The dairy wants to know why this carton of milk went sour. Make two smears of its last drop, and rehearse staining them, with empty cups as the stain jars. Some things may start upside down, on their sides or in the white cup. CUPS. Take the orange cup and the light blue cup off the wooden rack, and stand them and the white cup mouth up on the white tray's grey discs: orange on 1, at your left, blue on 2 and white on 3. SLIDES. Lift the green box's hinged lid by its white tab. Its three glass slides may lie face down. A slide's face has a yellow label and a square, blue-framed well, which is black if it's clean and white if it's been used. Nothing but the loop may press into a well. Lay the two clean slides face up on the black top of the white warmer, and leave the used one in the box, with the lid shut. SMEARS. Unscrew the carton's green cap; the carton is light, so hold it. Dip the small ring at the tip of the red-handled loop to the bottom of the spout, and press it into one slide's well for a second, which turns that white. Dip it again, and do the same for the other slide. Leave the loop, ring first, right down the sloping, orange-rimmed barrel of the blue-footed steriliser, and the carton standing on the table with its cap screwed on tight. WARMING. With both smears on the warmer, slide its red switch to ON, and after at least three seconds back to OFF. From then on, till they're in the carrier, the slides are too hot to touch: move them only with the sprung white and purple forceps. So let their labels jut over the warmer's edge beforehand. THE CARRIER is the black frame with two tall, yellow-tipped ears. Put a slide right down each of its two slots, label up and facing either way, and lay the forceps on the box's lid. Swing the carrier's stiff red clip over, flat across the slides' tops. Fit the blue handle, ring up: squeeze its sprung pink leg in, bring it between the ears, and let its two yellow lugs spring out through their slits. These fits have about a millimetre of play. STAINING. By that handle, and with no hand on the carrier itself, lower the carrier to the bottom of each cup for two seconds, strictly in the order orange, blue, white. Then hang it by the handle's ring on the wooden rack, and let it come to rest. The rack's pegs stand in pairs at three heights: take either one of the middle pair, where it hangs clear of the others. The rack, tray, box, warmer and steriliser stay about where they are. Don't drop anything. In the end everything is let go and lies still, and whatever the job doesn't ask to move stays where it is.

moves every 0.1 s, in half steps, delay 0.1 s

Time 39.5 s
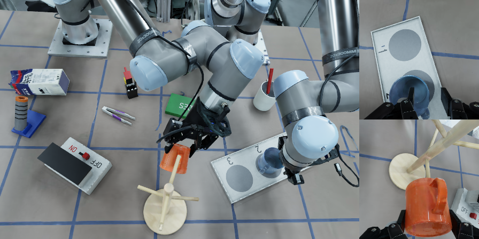C559 R510652312460585465410457498067 L597672313529595514514510401044

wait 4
R497500503501498498490
R492496510504498491490
R483490521507494481490
R472482534510490470490
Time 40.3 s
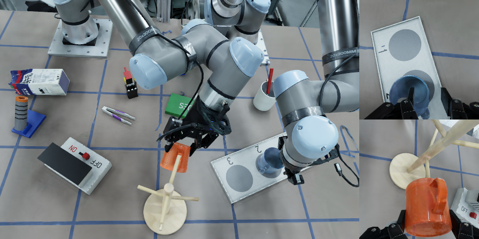C559 R510652313461585465409458497067 L597672313529595514514510401044

R463474550511484457490
R458462569511478446490
R457450588507472438490
R457438608502464430490
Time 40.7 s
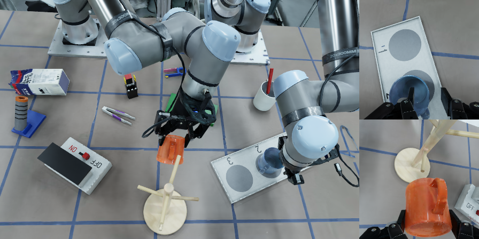C559 R505648320481593468404476489067 L597672313529595514514510401044

R463428627494458427490
R469418645487452424490
R475412660478448425490
R481410673468444427490
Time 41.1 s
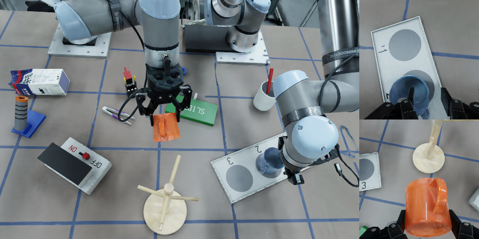C559 R501641333511593466403502475067 L597672313529595514514510401044

R486410682462444433490
R490416683457446440490
R495426676456450448490
R496438662459456456490
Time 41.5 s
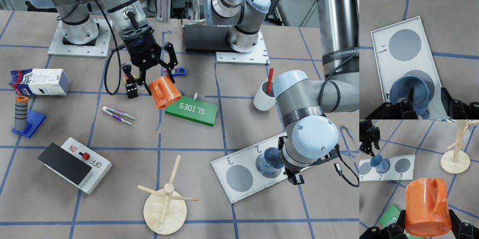C559 R499630354545580460415524452067 L597672313529595514514510401044

R499452637464464466490
R500466603471472476490
R501480567481482484490
R500490539488490491490
